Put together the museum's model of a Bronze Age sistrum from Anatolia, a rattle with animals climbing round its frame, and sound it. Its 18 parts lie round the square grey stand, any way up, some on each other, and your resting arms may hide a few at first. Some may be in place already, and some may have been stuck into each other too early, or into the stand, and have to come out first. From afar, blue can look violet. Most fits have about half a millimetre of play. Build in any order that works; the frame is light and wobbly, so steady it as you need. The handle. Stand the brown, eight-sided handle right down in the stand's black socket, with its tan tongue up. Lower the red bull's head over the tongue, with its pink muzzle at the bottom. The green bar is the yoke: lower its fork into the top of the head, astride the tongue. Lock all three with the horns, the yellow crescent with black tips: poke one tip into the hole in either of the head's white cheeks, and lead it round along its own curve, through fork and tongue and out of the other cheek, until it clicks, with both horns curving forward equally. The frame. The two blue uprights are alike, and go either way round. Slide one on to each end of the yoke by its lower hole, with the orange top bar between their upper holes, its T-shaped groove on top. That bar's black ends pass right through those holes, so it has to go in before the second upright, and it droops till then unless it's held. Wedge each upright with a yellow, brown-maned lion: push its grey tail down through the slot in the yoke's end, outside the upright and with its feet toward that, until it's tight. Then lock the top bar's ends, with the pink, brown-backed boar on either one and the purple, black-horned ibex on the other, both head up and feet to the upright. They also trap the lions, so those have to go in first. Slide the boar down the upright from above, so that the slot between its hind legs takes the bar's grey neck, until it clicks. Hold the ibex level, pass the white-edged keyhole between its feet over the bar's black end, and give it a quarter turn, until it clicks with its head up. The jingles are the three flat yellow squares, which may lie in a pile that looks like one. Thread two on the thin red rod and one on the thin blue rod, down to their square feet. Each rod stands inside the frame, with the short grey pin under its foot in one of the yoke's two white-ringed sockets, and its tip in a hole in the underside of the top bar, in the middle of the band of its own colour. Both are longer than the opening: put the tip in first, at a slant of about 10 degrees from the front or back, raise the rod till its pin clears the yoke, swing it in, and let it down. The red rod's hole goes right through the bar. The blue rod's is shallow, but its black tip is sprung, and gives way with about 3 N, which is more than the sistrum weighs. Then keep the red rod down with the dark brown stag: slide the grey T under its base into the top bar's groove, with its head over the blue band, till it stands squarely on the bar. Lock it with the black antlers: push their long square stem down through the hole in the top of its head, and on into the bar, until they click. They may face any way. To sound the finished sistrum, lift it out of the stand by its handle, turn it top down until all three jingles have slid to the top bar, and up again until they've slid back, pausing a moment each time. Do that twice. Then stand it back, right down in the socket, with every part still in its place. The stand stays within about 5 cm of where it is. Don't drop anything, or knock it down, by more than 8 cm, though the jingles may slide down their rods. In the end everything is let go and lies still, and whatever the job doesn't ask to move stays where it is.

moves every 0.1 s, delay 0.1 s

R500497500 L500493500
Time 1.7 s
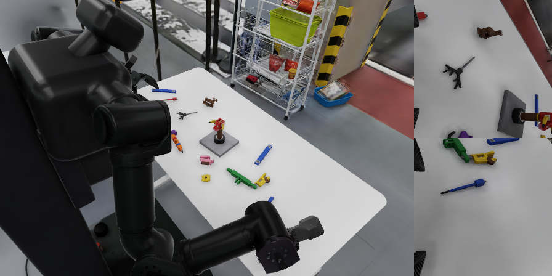C543 R553721379514574566541557428094e473667329 L448714543581558489476515404094e367673469

R500493500 L499486500
R501488500 L495478503505504501500e481490509
R501486498 L489474505509508502500e473486515
R502483501499493497500 L479477507516515506500
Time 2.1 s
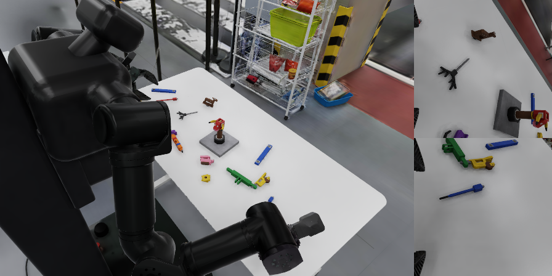C543 R553718380514573567541557429094e475664326 L447707543580559488472519406094e364671471

R502480507498486493500 L473481509522520507500
R503483516497478489500 L469481513525522507500
R503486522497471487500 L466482513524522508500
R503489521495469486500e533458475 L466481514525522508500e472468527
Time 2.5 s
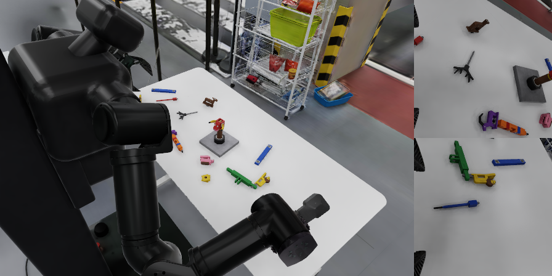C543 R555709385507573568564549440094e481654317 L437699546570570486444542429094e354663480

R503490521495468486500 L467481514525522508500e473465526
R502490521495468486500 L468485512522521508500
R503491521495468485500 L472486511520519507500
R504489522496468485500 L480490509514512505500
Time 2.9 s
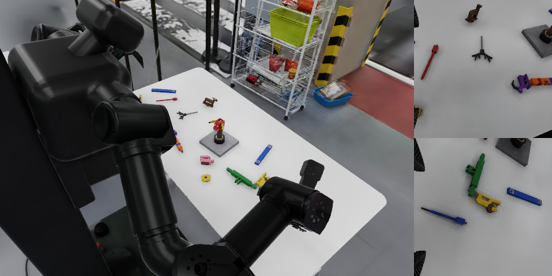C543 R558704394494577563593527476094e495638311 L424691551559580491422554468094e345652489

R506488521495469485500 L487493507509507503500
R506488521495469485500 L493497504504503502500e492488504
R506487521496468485500 L497499502e492489503
R507488520496469485500 L497501500
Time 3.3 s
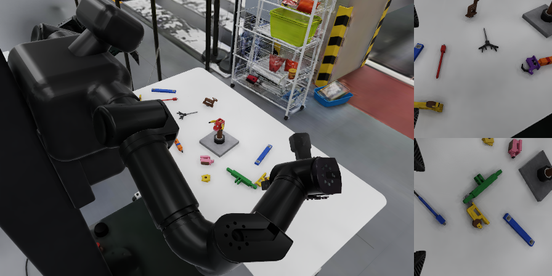C543 R560698404485583553598504521094e508627314 L420688553556583495418554482094e343648492

R507488521496469485500
R507486524496469485500
R508486525497469485500
R508487524497472486500
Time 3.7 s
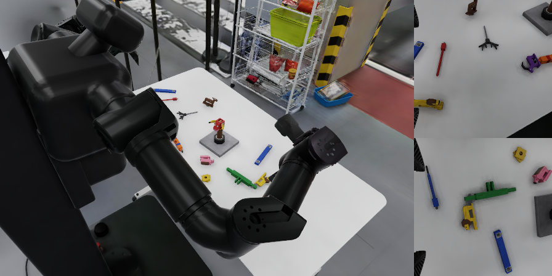C543 R563692412483590540576487563094e516628323 L420689553555583495418554481094e342647492

R508488521497475488500
R505491515499482492500
R504495509499490495500
R502499503499496498500
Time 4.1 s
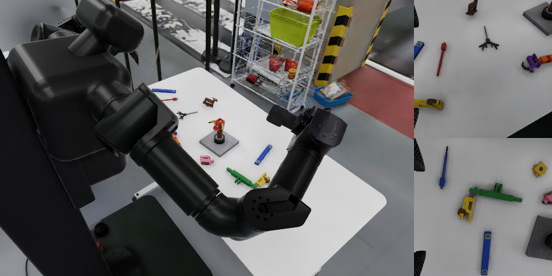C543 R566688419486594532550479584094e521632332 L420689553555583495418554482094e342647492

R500500502
hold
hold
hold
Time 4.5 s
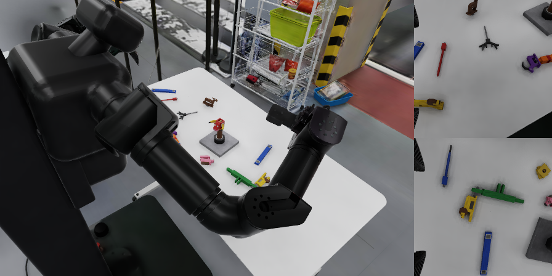C543 R567688420486594531548479585094e522633333 L420689553555583495418554482094e342647492

R494503506502502502460 L507500496502503500460
R489505512505505504460 L513500491505506500460
R476512525510510509460 L528500478509514500460
R467516534515515513471 L540501468513519500460
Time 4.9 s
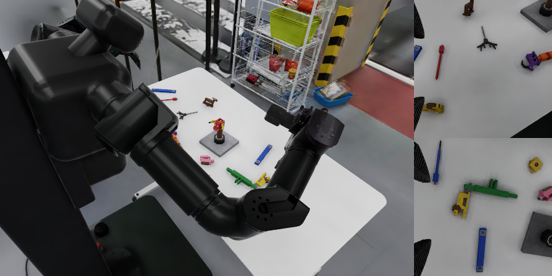C543 R562690426484590540557476579057e519636332 L425689550554584496416554493058e344648493

R459521541517517515486 L550501461516524500460
R457523543518519517494 L555500457517526500469
R454523545519519518500 L556499455517526500482
R455523544519520517500 L556499455517526500493
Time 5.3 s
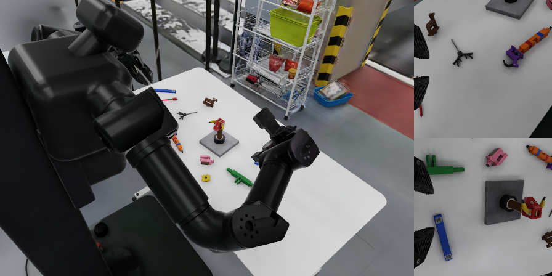C543 R548698442479574564578473556044e511645330 L442690536552585499419550530022e349651495

R454522545519520517500 L556499455517527500500
R454523544519520518500 L556499455517527500500
R455523544519520518500 L556499455517527500500
R456523544520520518500 L556499455517527500500
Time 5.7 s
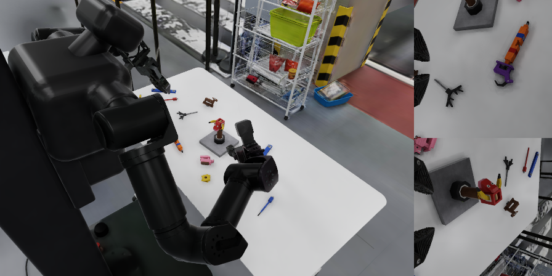C543 R531706462488547587596482522044e492662334 L464690519551586502436537568017e361654502

R463523541515515515500 L556498455517527500500
R471522538510511512500 L556498454518527501500
R487514536506506506500 L556499455518527501500
R492512534502502503500 L555499456517526500500
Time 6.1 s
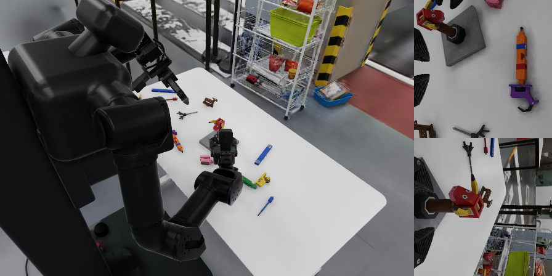C543 R518714479500527596600499500044e474673345 L486690502551586505467514593017e383656510

R501506526 L547507467513520500500
R499505520 L540515477509514500500e543496499
R501503510 L526518488504507501500e522493503
R500500504e509498499 L515516496502503501500
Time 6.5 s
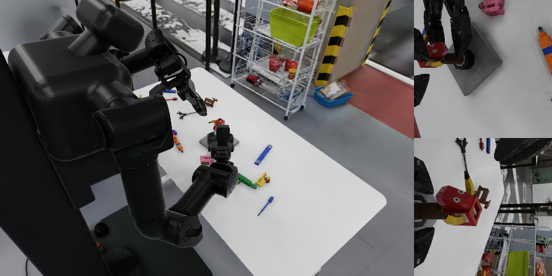C543 R517717489501526597600500499044e474676354 L504694490553585506491498600017e404657511

Re508498496 L506510499
L501504498
hold
hold
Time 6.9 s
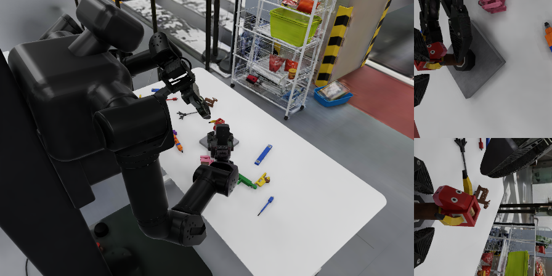C543 R517717489501526597600500499044e476676354 L507697490553585507493497600017e407656510

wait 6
R500500499 L503505500
L506510501
R500500500500500500460 L506513500e500495505
R500500500500500500460 L506512500e499493508
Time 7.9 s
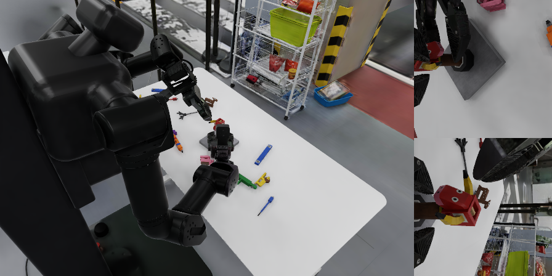C543 R517717489501526597600500499039e476675353 L508700489553585506493497600017e407657510

R500500500500500500466e507498497 L505509503
R500500500500500500479e508498497 L505507502
R499500500500499499479 L503503502
R499500500500500500479 L502499500e500496504
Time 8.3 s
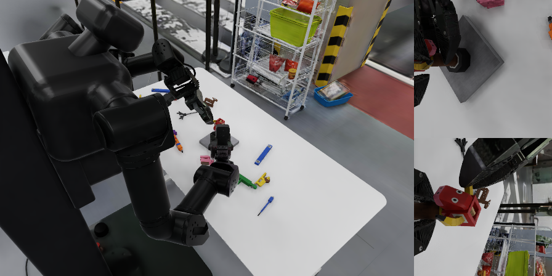C543 R517717489501526597600500499022e478675353 L510704490552585506493497600017e407656511

L502498500499500499483e500496504
L502498500499500499483
L501498501500499500490
L501498500500499500493
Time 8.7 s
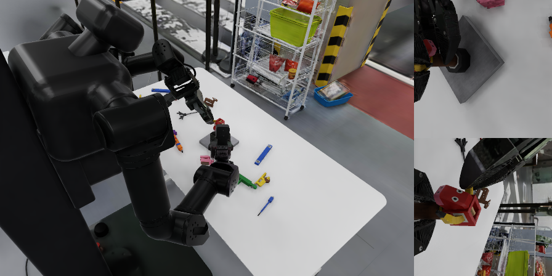C543 R517717489501526597600500499022e478675353 L510705490552585506493497600008e407655512

L501498500500500499493
L501498500500500499493
hold
hold
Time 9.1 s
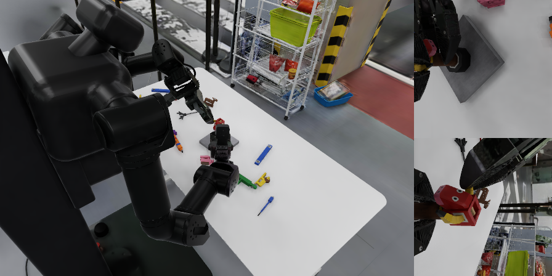C543 R517717489501526597600500499022e478675353 L510705490552585506493497600008e407655512

hold
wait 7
R501501499 L499500500499496501493
L497500500499492501493
R501501499 L496502500499490501493
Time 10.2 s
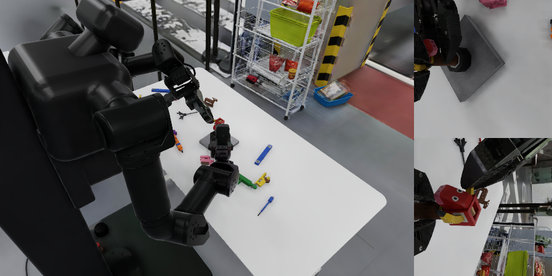C543 R517717489501525597600500499021e478675352 L510704490552585508488498599008e407656511

R501502499 L495502500499489501493
R501502499 L494503500499490501494
R502502499 L494503501499491501494
R502501499 L494503501499491502494
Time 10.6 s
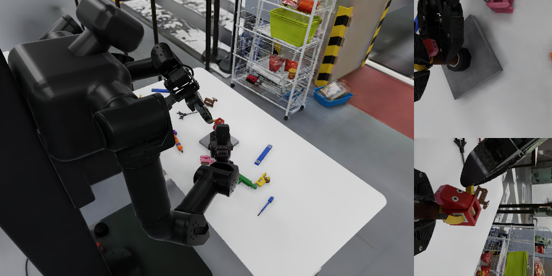C543 R517717489501525597600500499021e478675352 L509704490550586514474500596008e406659508

R502501499e505498498 L495502501500495502494
R502501499e505498498 L497502501
R502501499 L498503501
R502501499 L498503501
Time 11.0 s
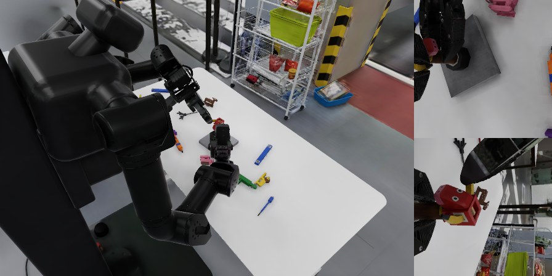C543 R516717489501525597600500499022e479675352 L508704490548586516468500595008e406660507

R502501499 L498503501
R502501499 L498503501
R502501499 L498502501
R502501499 L498502501
R502501499 L498502501
R502501499 L498502501
R502501499 L498502501
R502501499 L498502501
R502501499 L498502501
R502502499 L497502501500496499494
R502502499 L496502501501493498494
R502502499 L494502500501489498494
R502502499 L493501500501486498494
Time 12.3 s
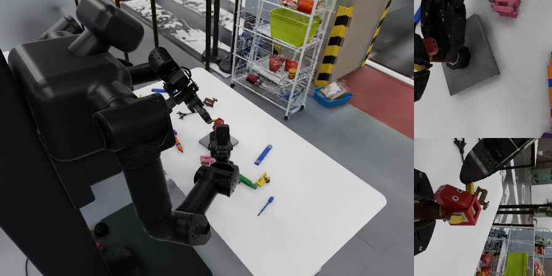C543 R516717489501525597600500499022e479675352 L507704490549585520461501592007e404662505

R502502499 L495501500500491499494
R503502499 L495501499500491500494
R503502499 L495501499500487500494
R503502499 L496501499500490500494
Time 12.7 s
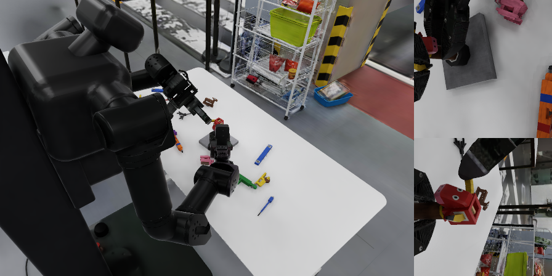C543 R516717489500525597600500500022e479675352 L506704489546584528447501584007e403666499

R503502499 L496501498501490501494
R503502499 L495501498501487501494e504505490
R503502499 L496501498500490501494e503503495
R503502499 L497501498500491501494
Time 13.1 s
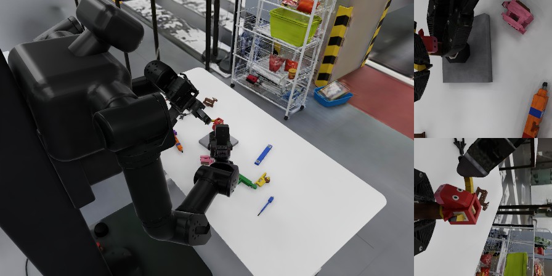C543 R516717489500525597600500500022e479675352 L505704488541584535433501575007e404669494

R504502499 L496501497501488501494
R504502499 L497502498501491500494
R503502499 L497502498500493500494
R503502499 L497501498500492500494e504500498
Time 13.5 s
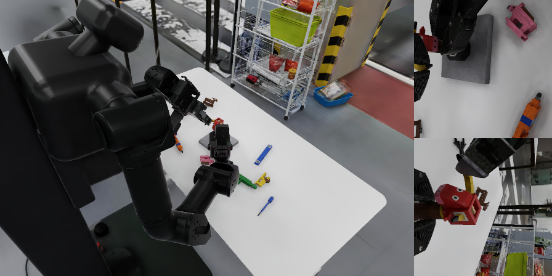C543 R516717489500525597600500500022e479675352 L504704488536584540424501565007e406671490

R504501499e506498497 L498501497500492501494e506499500
R504501499e506498497 L498501498500494501494
R503501499 L498501498500495501494
R503501499 L498501499501496500494
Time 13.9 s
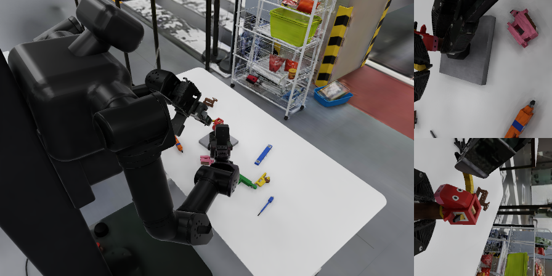C543 R516717489500525597600500500022e480674352 L503704487532584543418502557007e407671489

R503501499
R504501499 Le502495510
R504501499 Le502495510
R503501499
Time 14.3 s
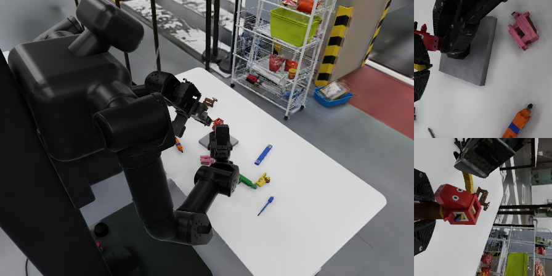C543 R516717489500525597600500500022e480674352 L503704487531584544416502555007e407670491

R503501499
R503501499 Le500502497
R504500499 Le499505492
R504500499 Le498506489
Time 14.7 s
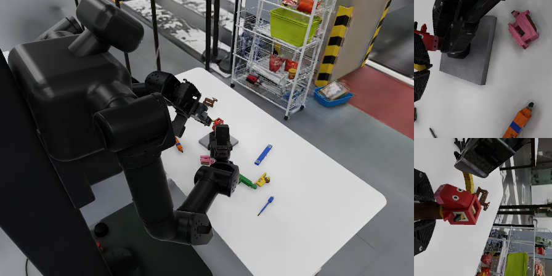C543 R516717489500525597600500500022e480674352 L503704487531584545417501555007e408668494

R503501499 Le498506489
R503501499 Le498506489
R503501499 Le498506489
R504501499 Le498507489
R504500499 Le498507488
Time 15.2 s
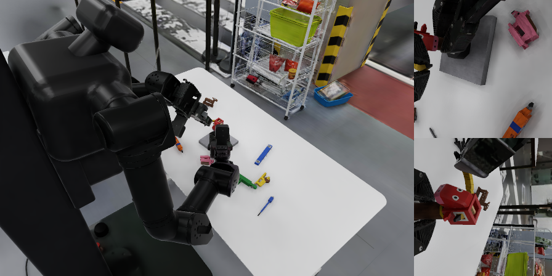C543 R516717489500525597600500500022e480674352 L503704487531584545417501555007e408668494

R504501498 L499501500500500500514
R504501498 L499501500500500500512
R504501499 L499501500500500500510
R504501499
R503501499
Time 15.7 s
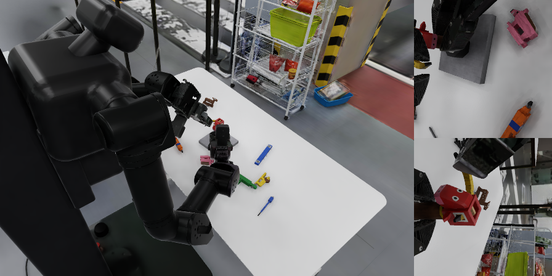C543 R516717489501525597600500499022e480674352 L503704487531584545417501555018e408668495

R502501499
R502501499 L499495498
R503501499 L497491496
R503501499 L497483495499502503500e532438563
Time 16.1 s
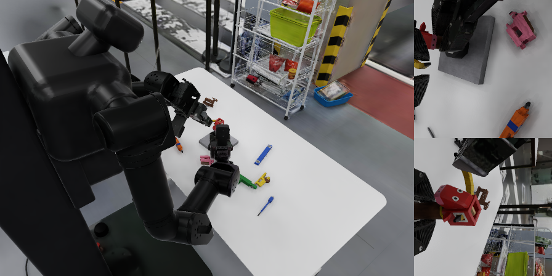C543 R516717489501525597600500499022e480674352 L502704486531585543416503554019e409664499

R502501499 L497476498499505505500e530440549
R502501499 L503474505493511509508
R502501499 L506479508485515515508
R502501499 L512476518483514516506
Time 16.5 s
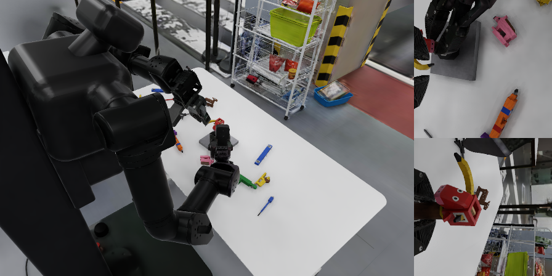C543 R516717489501525597600500499022e480674352 L500698482522593529424498565022e419644517

R502501499 L514476519482514516500e521452516
R502501499 L512491517486511513500e522461509
R502501499 L510505517491507509500
R502501499 L503517507495504506500
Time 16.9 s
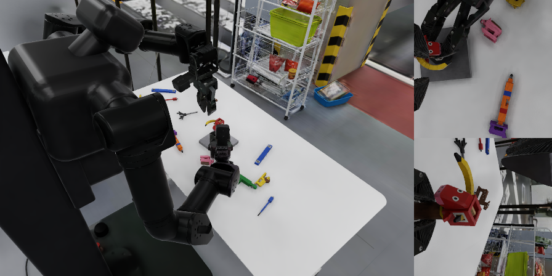C543 R516717489501525597600500499022e480674352 L503692487505600503439500579026e425629522

R502501499 L502519505
R502501499 L501512500e503495500
R502501499 L499506499e502493501
R502501499 L500500502
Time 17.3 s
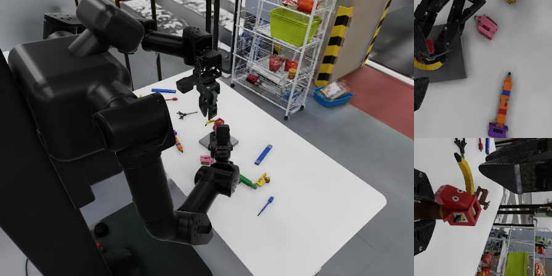C543 R516717489501525597600500499022e480674352 L504698488501600500440501580026e428628521

R502501499
R502501499
R502501499
R502501499
R502501499
R502501499
R502501499
R502501499
R502501499
R502501499
R502501499 L501506500501502499500
R502501499 L502512501501504498500
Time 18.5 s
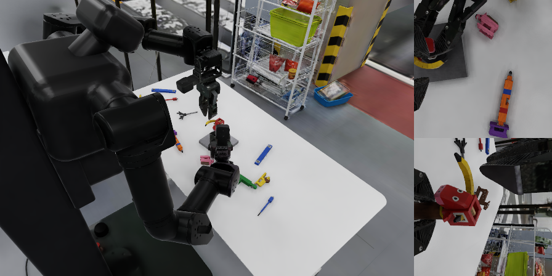C543 R516717489501525597600500499022e480674352 L505698489502600501441501581026e428627521

R502501499 L501515500501503499500
R502501499 L500516500501502499500
R502501499 L500513498
R502501499 L498511499
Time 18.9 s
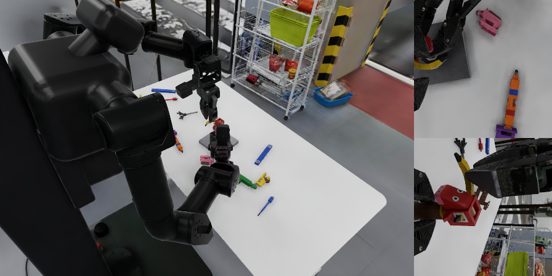C543 R516717489501525597600500499022e480674352 L505703489504600502444501583026e428628521

R502501499 L499506500e502497500
R502501499 L499503499e502496500
R502501499 L501499501501500500474
R502501499 L500500500500500500474
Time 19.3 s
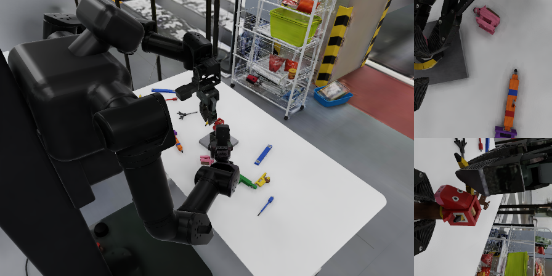C543 R516717489501525597600500499022e480674352 L505705489504600502444501583022e428628521

R502501499 L500500500500500500483
R502501499 L500500500500500501493
R502501499 L500500500500500501493
R502501499 L499500501500500500493
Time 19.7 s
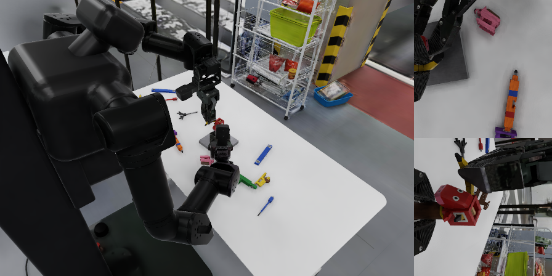C543 R516717489501525597600500499022e480674352 L505705489504600502444501583008e428628521

R502501499
R502501499
R502501499
R502501499
R502501499
R502501499
R502501499
R502501499
R502501499
R502501499
R502501499
R502501499
R502501499
R504501498 L498500499500495500493
R505501497 L496500499500491500493
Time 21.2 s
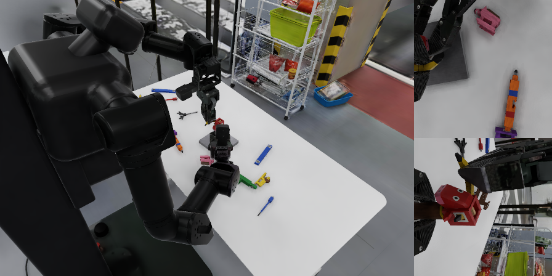C543 R516717489501525597600500499021e480674352 L505705489504600502443501582008e428628521

R504501497 L494501497499487501493
R505501497 L493501496499484501494
R505501497 L493501496500483500494
R505501498 L493501495500483500494
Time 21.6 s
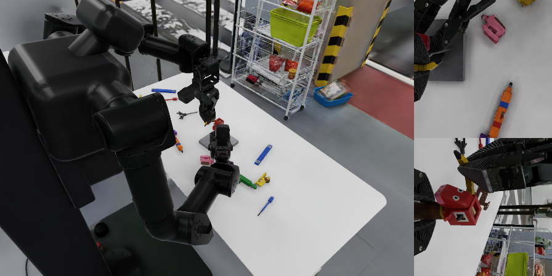C543 R516717489500525597600500500021e480674352 L504705488504600502427502568007e425631522

R505501498 L494501494500483501494
R505501498 L496501493499483500494
R505501498 L498501492499483500494e499502500
R505501498 L498501492499482500494e502500499
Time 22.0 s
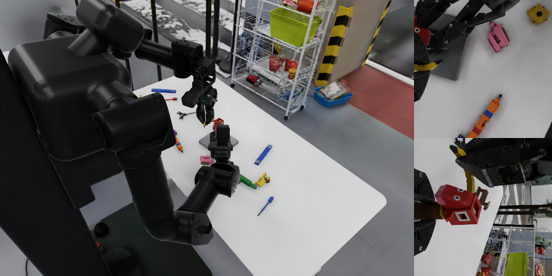C543 R516717489500525597600501500021e481674352 L501705487502600503412501547007e422634521

R504501498 L498501492500483500494
R504501498 L499500491500484499494
R505501498 L500501489499484499494
R505501498 L501501490499484499494
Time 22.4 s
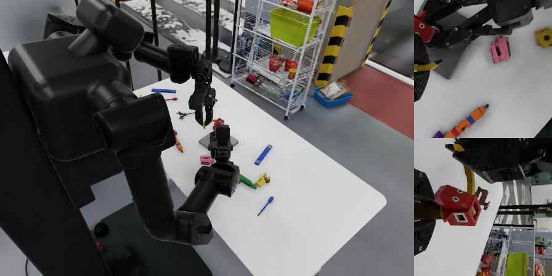C543 R516717489500525597600501500021e481674352 L500705485501600504402500522007e423635520

R504501498 L502500493499490499494e508494499
R504501498 L502499493499492499494e510490500
R504501498 L502499495501489499494
R504501498 L503500493500490499494
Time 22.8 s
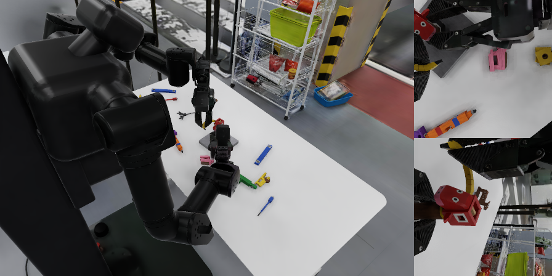C543 R516717489500525597600501500021e481674352 L500705483500600503400500504007e426635519

R504501498 L503500493500490499494
R504501498 L503500494500487500494e513495495
R504501498 L503500492500489500494e514491496
R504501498 L505498496501490499494
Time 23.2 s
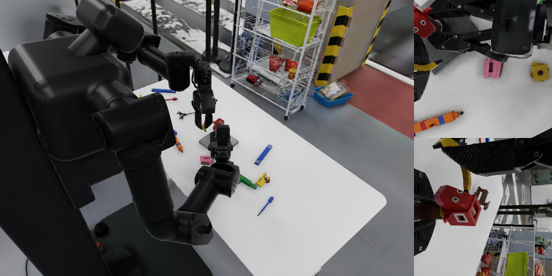C543 R516717489500525597600501500021e481674352 L499705481499600503401499486007e429635517

R504501498 L504499495500488499494
R504501498 L504500495500489499494
R504501498 L504501495500490499494e511494495
R504501498 L504501496500490499494e512493495
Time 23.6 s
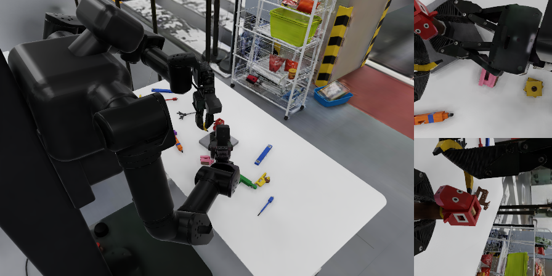C543 R516717489500525597600501500021e481674352 L500705479499600502405499470007e433634515

R504501498 L505498499501495498494
R504501498 L504499499
R504501498 L503499500
R504501498 L502499500
